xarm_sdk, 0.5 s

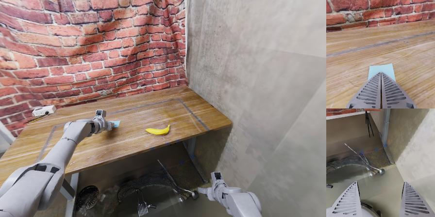R 439 -232 -212, 50 -1 -86, 1 -100 2, 119. L 788 417 18, 79 -1 -61, -1 -100 0, 0. Base. Camera 49 23 643, 83 2 -56, 1 -100 -3
right.set_servo_cartesian([438.7, -232.3, -211.8, 178.5, -30.3, 1.4])
right.set_gripper_position(842)
left.set_servo_cartesian([788.0, 417.3, 17.9, -179.9, -52.5, -0.5])
left.set_gripper_position(0)
base.move(0.0, 0.0, 0.0)

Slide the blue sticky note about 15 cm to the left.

right.set_servo_cartesian([438.9, -232.3, -211.8, 178.5, -30.2, 1.4])
right.set_gripper_position(847)
left.set_servo_cartesian([776.4, 441.4, 17.2, -179.9, -52.4, -0.5])
base.move(0.0, 0.0, -0.1)
